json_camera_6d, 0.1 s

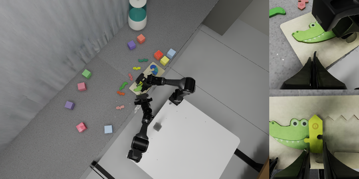R 88 -29 1398, -15 13 98, 63 -75 20, 20. L 53 54 1386, -23 -54 81, 97 -23 12, 0. Camera 1365, 0 -27 -96
{"right": {"position": [0.088, -0.029, 1.398], "rotation": [-0.758, -0.652, -0.029, 0.635, -0.747, 0.198], "gripper": 0.020}, "left": {"position": [0.053, 0.054, 1.386], "rotation": [-0.124, -0.808, -0.576, 0.966, -0.230, 0.116], "gripper": 0.000}}

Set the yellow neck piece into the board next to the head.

{"right": {"position": [0.088, -0.030, 1.399], "rotation": [-0.759, -0.650, -0.028, 0.634, -0.749, 0.195], "gripper": 0.014}, "left": {"position": [0.052, 0.056, 1.387], "rotation": [-0.126, -0.812, -0.569, 0.964, -0.236, 0.123], "gripper": 0.000}}
